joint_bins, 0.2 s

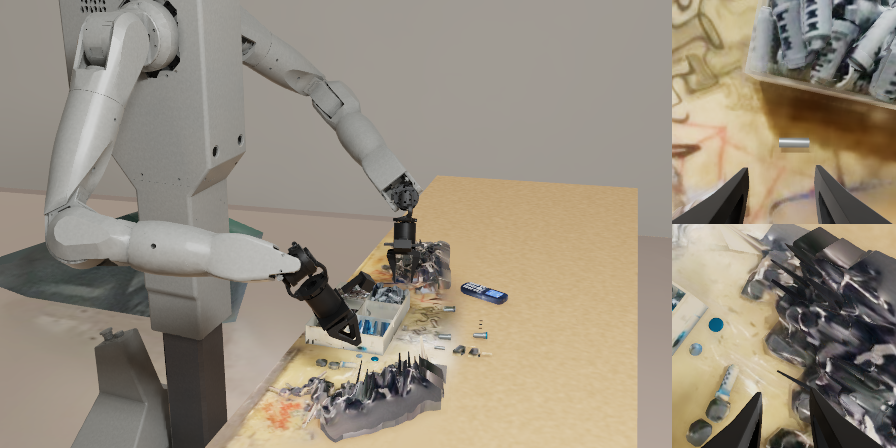R joints -2 -35 16 94 -8 -46 32, 561 -265 109, 45 34 -82, 60 -80 0, 29. L joints 39 47 -73 -85 14 34 40, 531 179 53, 9 -32 -94, -97 -25 -1, 40. Torso joints -87. Base. Camera 1058 -1595 874, -35 87 -34, 93 37 0

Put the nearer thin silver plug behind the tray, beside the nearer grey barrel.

128 128 128 128 128 128 128 82 126 128 128 128 129 129 126 115 128 128 128 128
